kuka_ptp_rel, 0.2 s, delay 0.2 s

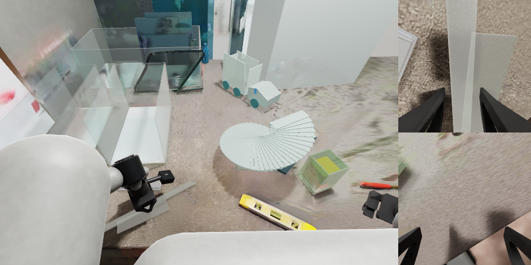R joints 37 16 57 -141 58 89 20, 270 -439 98, 35 -23 -91, -54 -84 0, 89. L joints -9 61 -41 -124 -9 67 -50, 352 241 15, -9 -5 -99, -86 -49 10, 37. Torso joints 703. Base. Camera 65 58 650, 70 1 -71, -1 -100 -2

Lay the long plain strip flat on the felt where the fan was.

L: PTP_REL {A1 0.00, A2 0.01, A3 0.04, A4 -0.23, A5 0.04, A6 0.00, A7 0.05}
L: GRIP(7.0)
